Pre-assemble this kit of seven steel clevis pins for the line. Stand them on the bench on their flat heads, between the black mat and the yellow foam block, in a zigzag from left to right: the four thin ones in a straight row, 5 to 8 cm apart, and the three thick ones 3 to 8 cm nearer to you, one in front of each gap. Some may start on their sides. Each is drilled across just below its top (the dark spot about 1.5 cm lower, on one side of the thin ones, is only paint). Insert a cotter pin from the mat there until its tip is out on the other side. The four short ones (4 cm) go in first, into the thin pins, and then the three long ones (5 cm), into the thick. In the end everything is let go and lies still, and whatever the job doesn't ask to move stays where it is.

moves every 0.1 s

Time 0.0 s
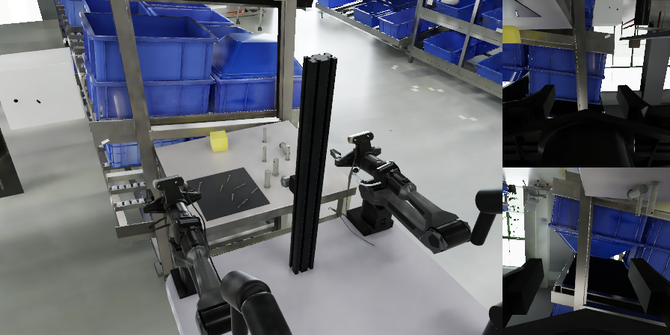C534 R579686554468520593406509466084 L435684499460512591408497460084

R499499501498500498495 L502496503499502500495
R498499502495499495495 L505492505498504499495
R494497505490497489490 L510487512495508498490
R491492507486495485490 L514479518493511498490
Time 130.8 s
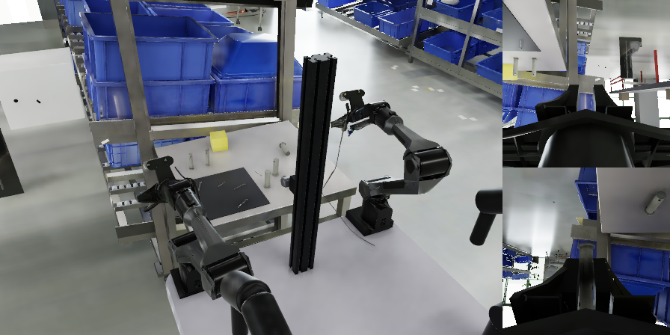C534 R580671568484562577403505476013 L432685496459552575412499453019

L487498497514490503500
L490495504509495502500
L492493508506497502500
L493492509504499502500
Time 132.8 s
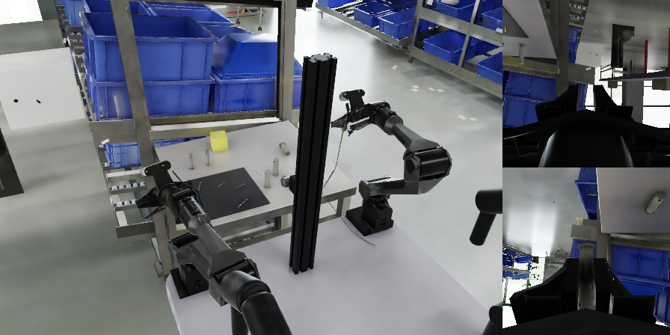C534 R580671568484562577403505476013 L429684496454543577415502448019

hold
hold
hold
hold
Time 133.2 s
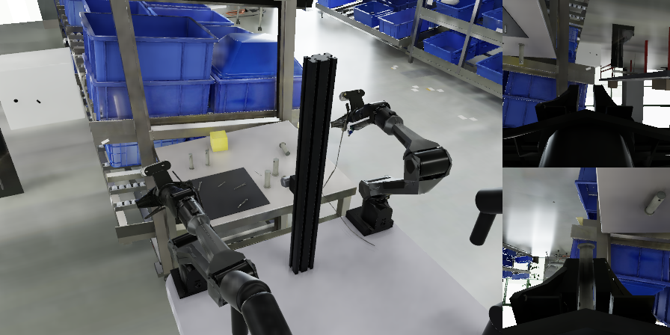C534 R580671568484562577403505476013 L429684496454543577415502448019

hold
hold
hold
hold
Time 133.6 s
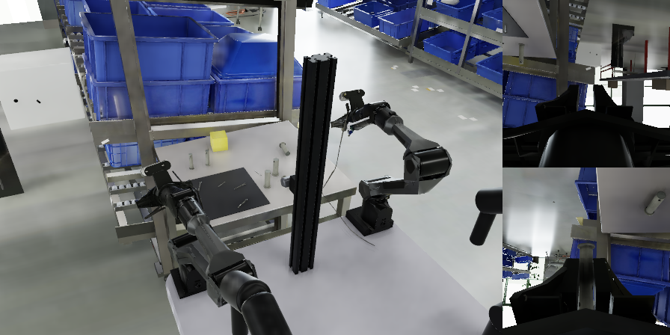C534 R580671568484562577403505476013 L429684496454543577415502448019

L503497504499502500500
L505494508497505500500
L510492517493511499500
L515492524489516499500
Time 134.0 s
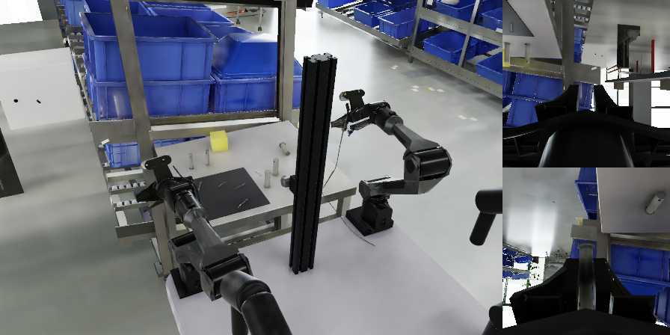C534 R580671568484562577403505476013 L430681500459546579411500454019

L523497534485523499500
L529501541483528499500
L535509546483531500500
L539514547484533499500
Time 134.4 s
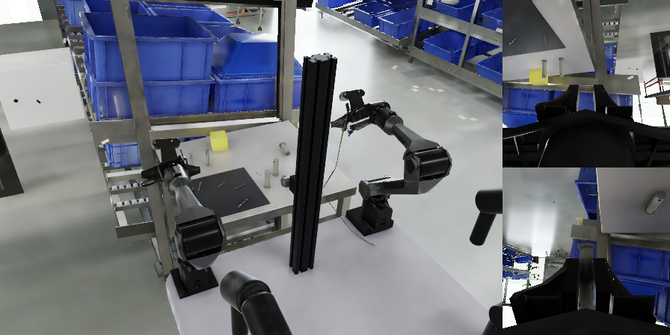C534 R580671568484562577403505476013 L440681515484561577401493484019

L543518546486533499500
L544519546489533499500
L548522545491532498500
L549523544492531498500
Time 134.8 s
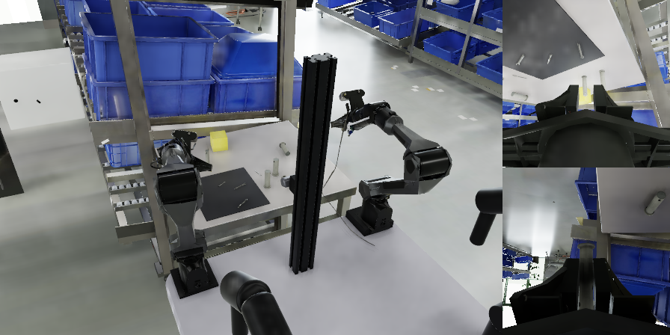C534 R580671568484562577403505476013 L453691531511574567403494523019

L552526541494530497500
L554527538495529497500
L551526530497526496500
L547522523498522495500
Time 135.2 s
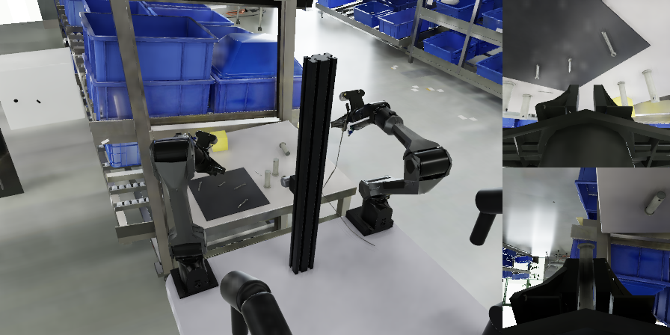C534 R580671568484562577403505476013 L468704545529579554414496552019

L537513513499517495500
L530505506500512495500
L522495499501508494500
L517488495501505494500
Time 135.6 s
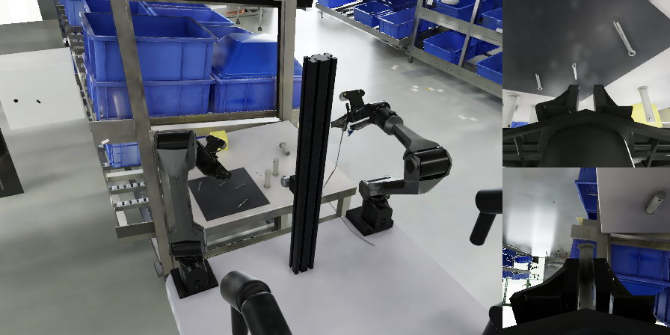C534 R580671568484562577403505476013 L474711549535580550421497561019

L514485492501503494500
L513484492501502494500
L512484491500502494500
L512484490500502493500
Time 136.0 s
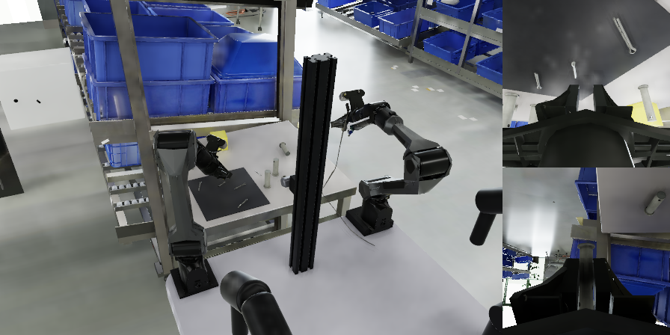C534 R580671568484562577403505476013 L475710550535579551421496561019

L512486490500502494500
L510490491499503495500
L506496493499502497500
L503500495
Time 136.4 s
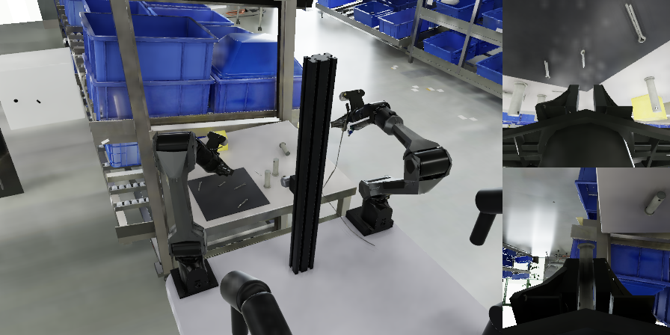C534 R580671568484562577403505476013 L477706549540577550422500562019

L501501497
L500502498
L499502499
hold
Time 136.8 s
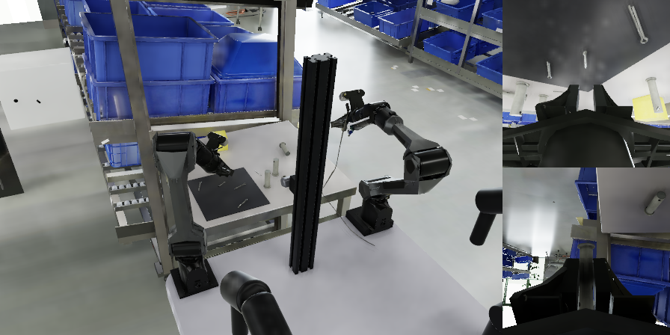C534 R580671568484562577403505476013 L477706548540577550422500562019

hold
hold
L499503500
L500504500
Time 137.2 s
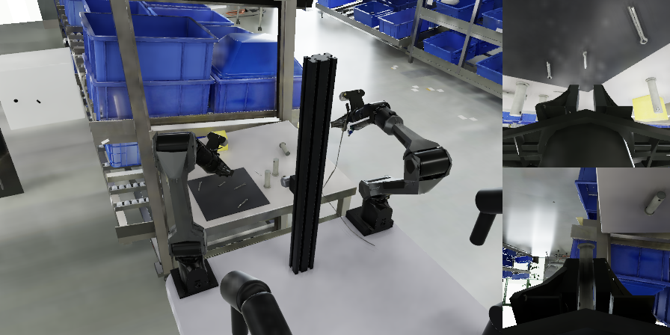C534 R580671568484562577403505476013 L477707548540577550422500563019

L500509500
L500513501
L499517501
L497520501499500501500
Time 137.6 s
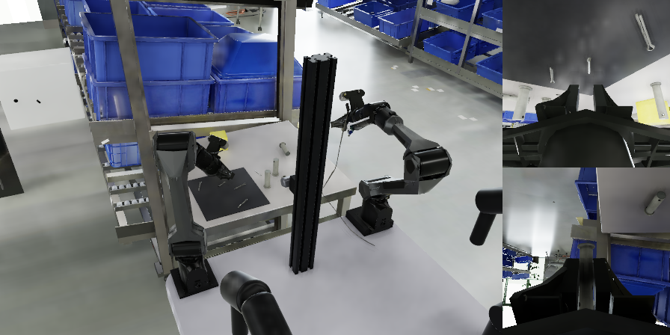C534 R580671568484562577403505476013 L478709547542576549423501563019

L497520502
L497519501
L497516501
L498513500
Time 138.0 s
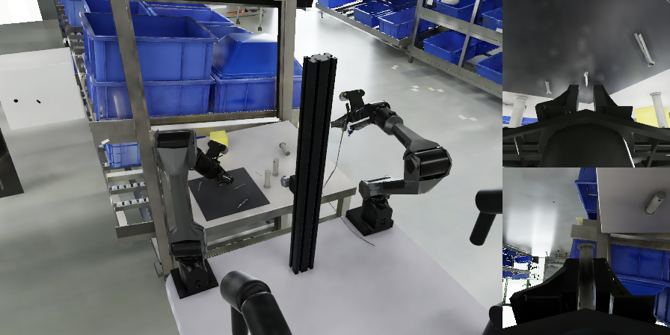C534 R580671568484562577403505476013 L477714547541577550422500563019

L499510500
L499508500
L499507500
L500506500
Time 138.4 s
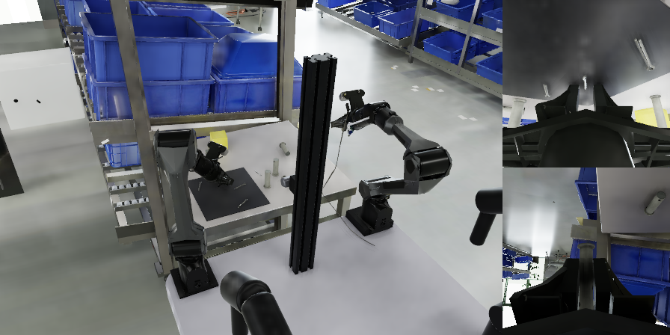C534 R580671568484562577403505476013 L477715548540576550422500563019

L500506499
L500505499
L500505499
L500505499
L500505499
L500504499
L500504499
L500504499498500500495
L500504499498500500495
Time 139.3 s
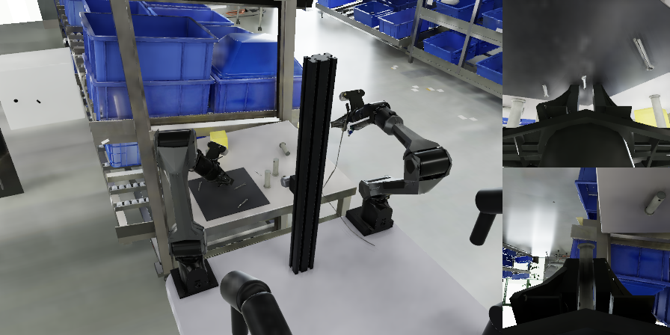C534 R580671568484562577403505476013 L477715548540576551422500563018

L500504499498500500491
L501504498498501500492
L501504497498501500494
L502504496499501500495
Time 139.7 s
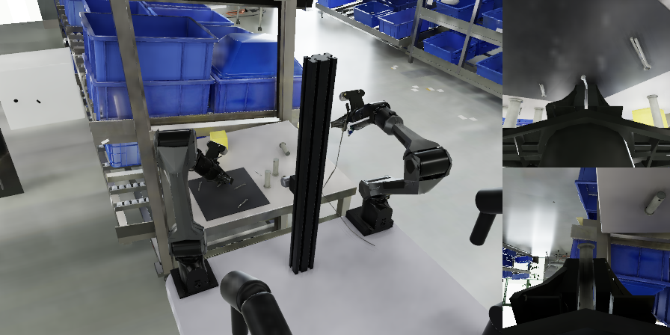C534 R580671568484562577403505476013 L476715549540576551421499562002

L502504496
L502504496
L502504496
L502504497
R493501503501497501490 L502503496498501500505
R486502506502495501490 L502502497
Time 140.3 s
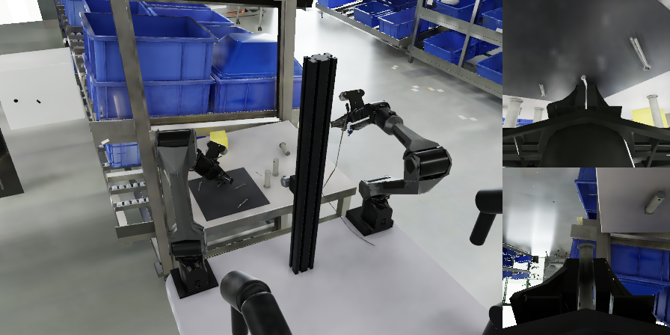C534 R580671568484562577403505476013 L476715549540576551421499562002

R469504511504488501490 L503497498
R455506515506483502490 L504492499499501499500
R440508514509478502490 L509480504499499495500
R429509511511474503490 L514469510499497492500
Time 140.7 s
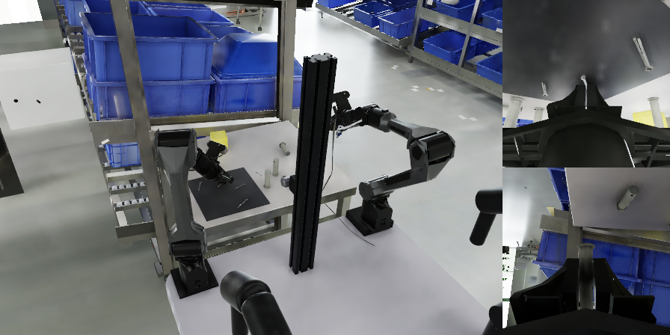C534 R564674573467557575410506456013 L477715548540578548421504561002

R423510502512473504490 L521455518499495488500
R424510496513474505490 L525444526499492485500
R426510486513476506490 L528438527498490483500
R429508479514477507490 L530436525497490482500
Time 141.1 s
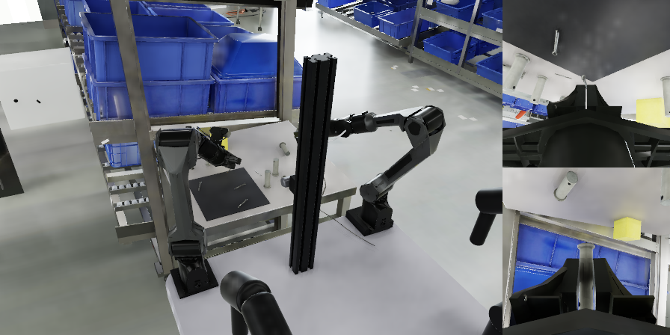C534 R538682571443549566429509431013 L485702555548574547418520553002

R435506472515479507490 L530437522496490482500
R440505467515480507490 L529437519495489482500
R447502464515481508490 L528437515495489483500
R451499463516481509490 L527436512494489484500
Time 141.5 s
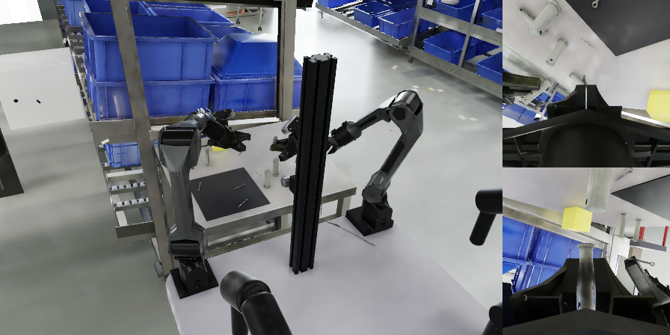C534 R517688560426538555447517417013 L494687560556571543418540540002

R453492465514480512490 L524443509496490486500
R452486468513478514490 L521450506497490488500
R455483470508475515490 L516464503500493491500
R456480472504472516490 L514474501503495493500
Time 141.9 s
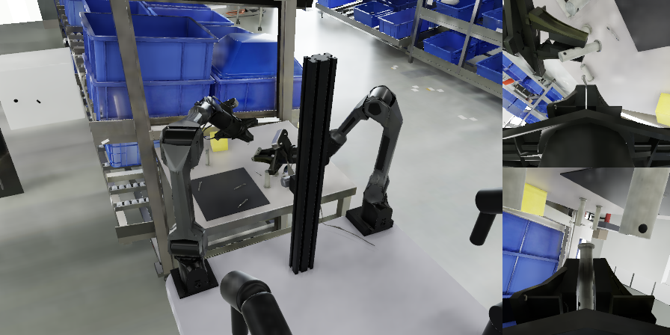C534 R502691550411527537468522408013 L500680560558570541419551528002

R466480476500475515490 L511483500505496495500
R476482480498478513490 L510488499506497496500
R487481487499486510490 L508488500508497496500
R493480494500493508490 L506485501509496496500
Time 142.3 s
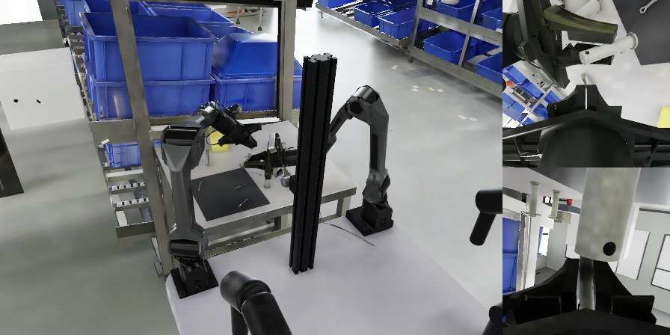C534 R494693543404522514489517402013 L503685557558572538419552526002

R497478499501498507490 L505480503510497496500
R499477502501500507490 L504477504510497497500
R500477503501501507490 L502475506510497497500
R500477504501501507490 L502474507509497497500
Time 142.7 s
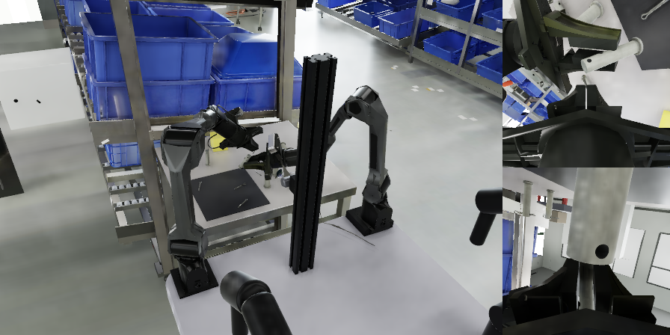C534 R493693543403522512491516402013 L504686556558571539419552526002

R500477504501501507490 L501473507509497497500
R500479503502501506490 L501473507509497496500
R500484501502501505490 L501473507509497496500
R500488501501500504490 L501474507509497497500
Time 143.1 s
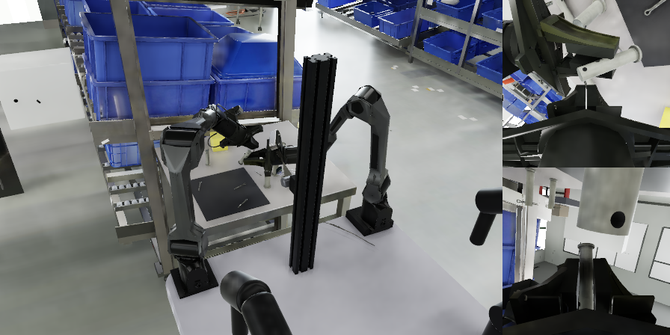C534 R493689543402517513490517402013 L504684556559569541419553527002

R500492501 L500479506507497498500
R500498501 L500486505505498499500
L500491503503499499500
R500502500 L500494502
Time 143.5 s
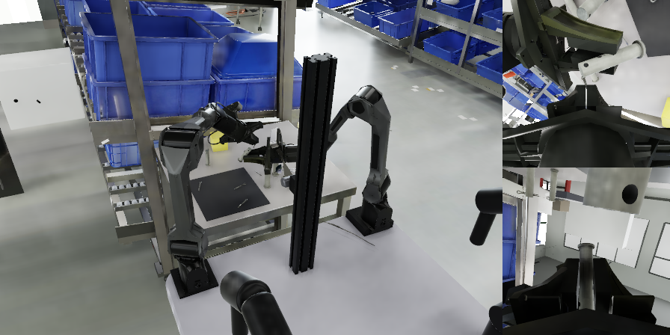C534 R493687544402515513489517402013 L504680557559567545419552528002

R500502500 L500496502
R500502500 L500497502
R500502500 L500498502
R500502500
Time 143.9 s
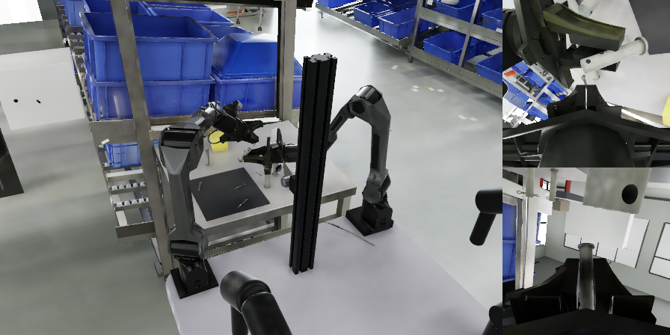C534 R493687544402515513489517402013 L504680558559566546420552528002

hold
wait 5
R500502501 L500501499499501501500
R501501502500501499490 L500501498499502501500
R501501503 L500501496497504504500
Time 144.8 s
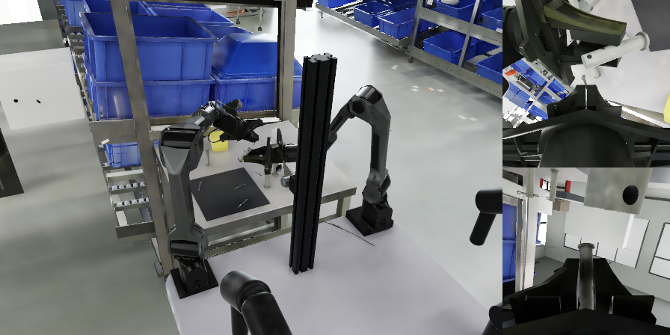C534 R493687544402515513489517402013 L504678558559566546420552529002

R501501504 L500503493494507506500
R501501504 L499506491492507508500
R501501503500501500490 L498509490491507508500
L497509492492505507500
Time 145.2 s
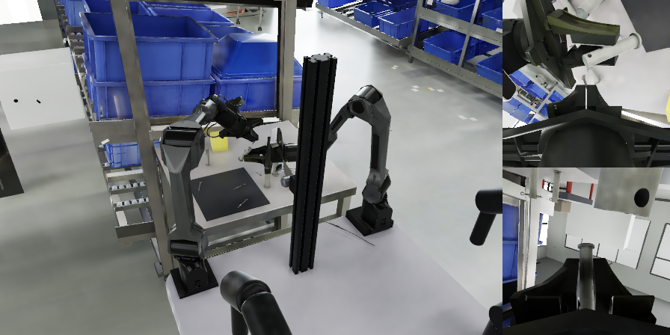C534 R493687545402515514489517402013 L504678557557572539418547533002

L497509493494504506500
L498508495495502504500
L499507496496501502500
L499507496496501501500
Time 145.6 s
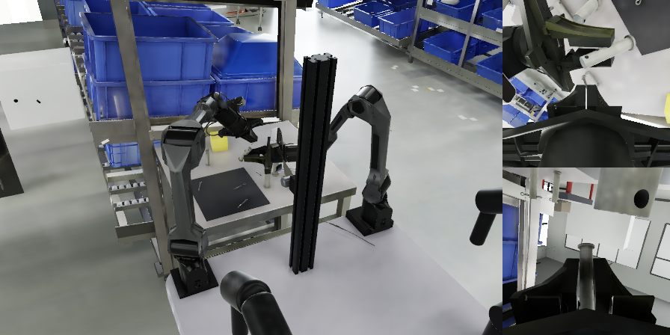C534 R493687545402516514489517402013 L503678556555575536417545534002

L500507496497501501500
L500506497497500501500
L499505498
L500504498
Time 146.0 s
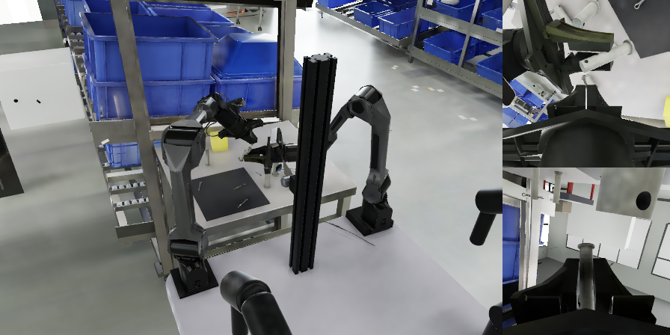C534 R493687545402516515488517402013 L503679556555576535417545533002

L500503499
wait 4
L500501499
L500502499
L500502499
L500502499
L500502499
hold
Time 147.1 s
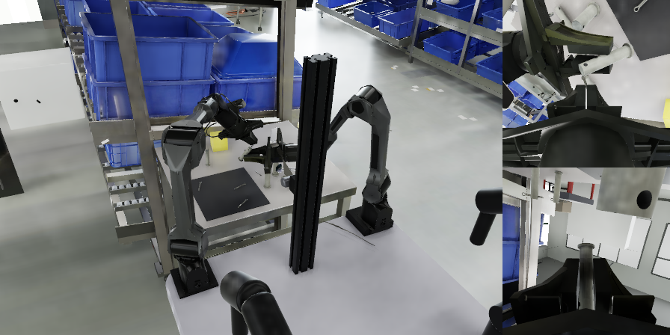C534 R493687545402515515488517402013 L503680555555577534417545532002

hold
hold
hold
hold
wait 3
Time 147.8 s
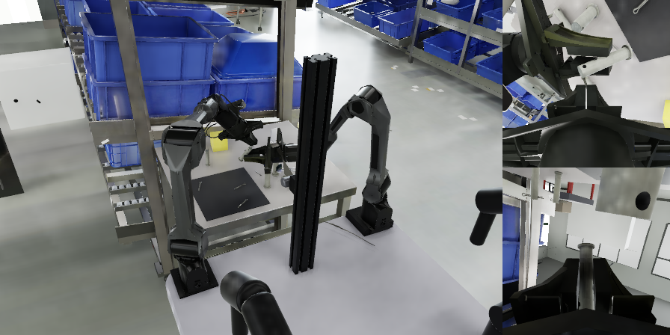C534 R494687545402516515488517402013 L503681555555577534417545532002

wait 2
R501500503500501500490
R503500507500502500490
R503500506
R502500505
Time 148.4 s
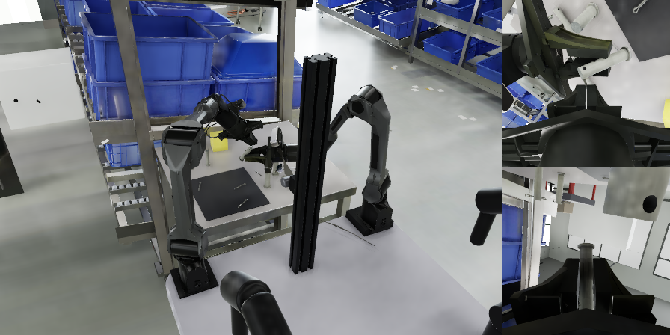C534 R494687546402516516487516402013 L503681555555577534417545532002

R501499503
R501499503
R501499503
R501499502
R500499502
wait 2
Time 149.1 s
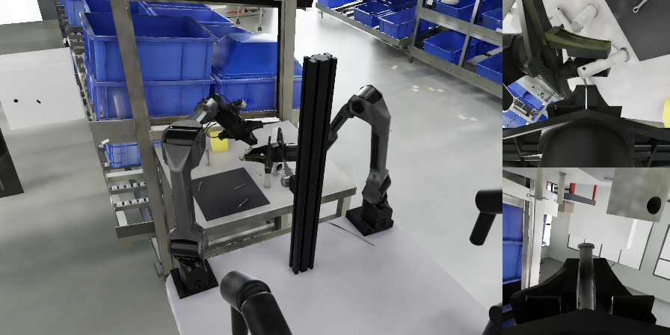C534 R494687546403516516487517402013 L503681555555577534417545532002

L501499499
L501499499
hold
hold
hold
hold
hold
L501499499
L501499499
L501499499
L501499499
hold
hold
hold
hold
L501499500
L501499501
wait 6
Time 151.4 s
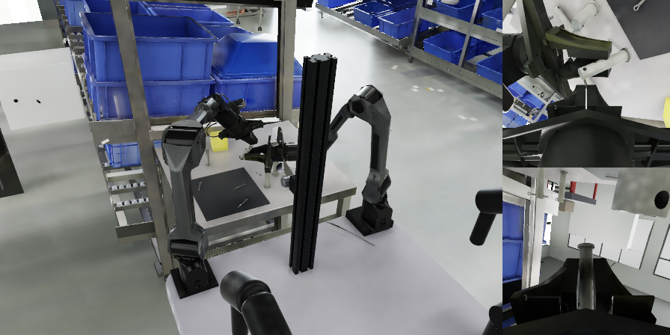C534 R494687547402515516486517402013 L503680556554576535417544533002

R501502499
R501502500
R500502500
R500502499 L499500501
R501502499 L498500501
R501502499 L498500501
R500502499 L498500501
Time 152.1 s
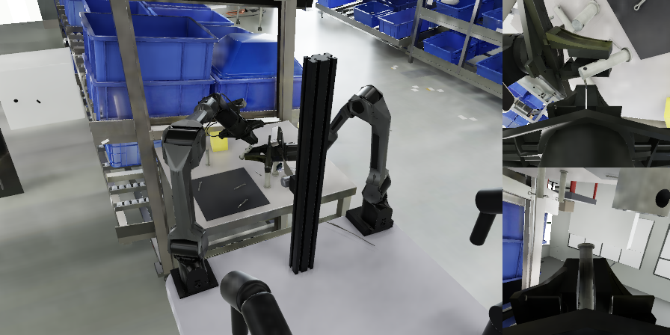C534 R494687547402515516486517402013 L503680556555577534417545533002

L498501501
L498501501
L498501501
L498501501
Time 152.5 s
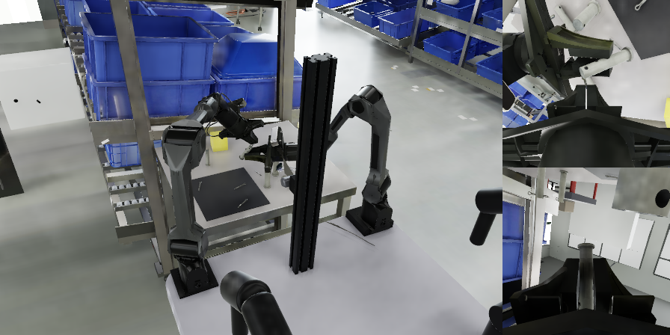C534 R494687547402515516486517402013 L503680556555576534417545533002

L498501501
L498501501
L498501501
L498501501
L498501501
L498501501
L498501501
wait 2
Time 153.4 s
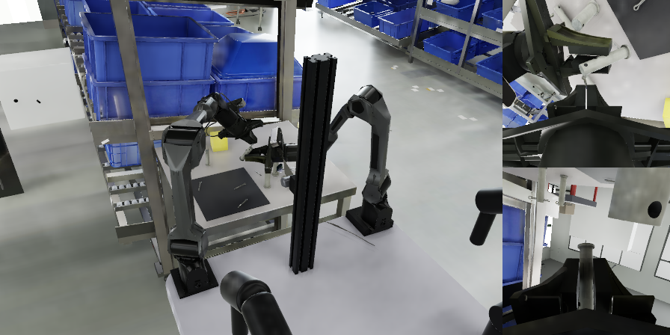C534 R494688547403516517486517402013 L503680556555576534417545532002

R500497500
R500497500
R500497500
R500497500
R500498500
R500497500
R500498500
R500498500
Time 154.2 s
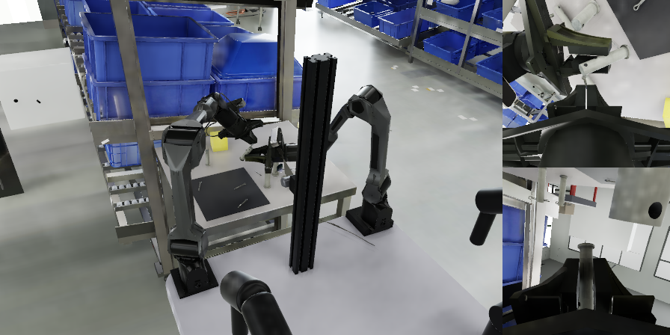C534 R494688547403516516486517402013 L503680556555576534417545532002

R499497500
R499498500
R499498500 L501502500
L501504499
L501504499
L501503499
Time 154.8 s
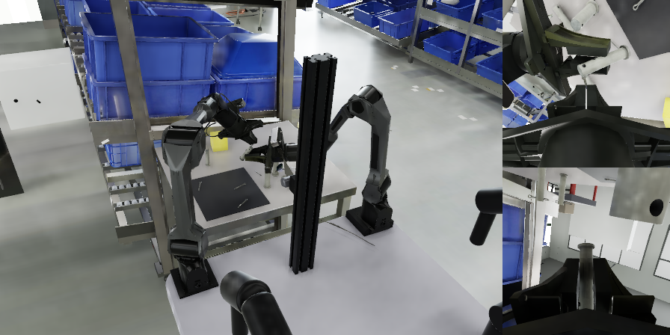C534 R494688547403516516486517402013 L503680556555576534417545533002

L501502499
L501502499
L501502499
L501502499
L501502499
L501501499
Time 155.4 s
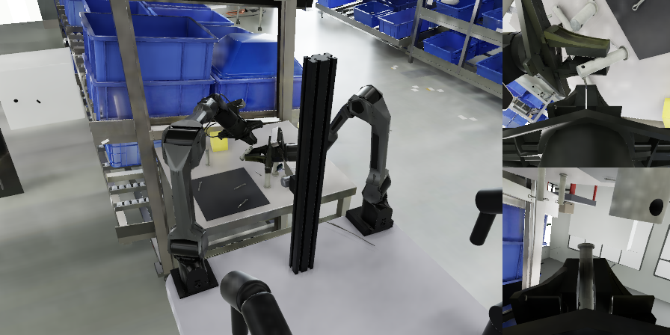C534 R494688547403516516486517402013 L503680556554576534417545532002

hold
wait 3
L501499499
L501498499
L500498500
